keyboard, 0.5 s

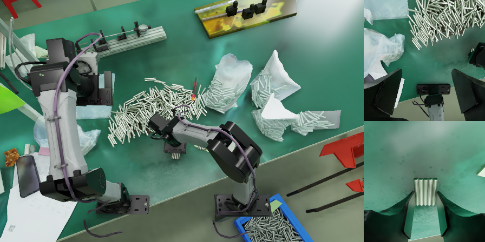R -42 897 322, 3 97 24, 99 -1 -10, 36. L -286 603 387, 1 88 48, 100 -1 -2, 87. Camera 913, -2 89 46, 100 2 0

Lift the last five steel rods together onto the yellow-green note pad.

R> a7 r57 w9 i6 j7 x7
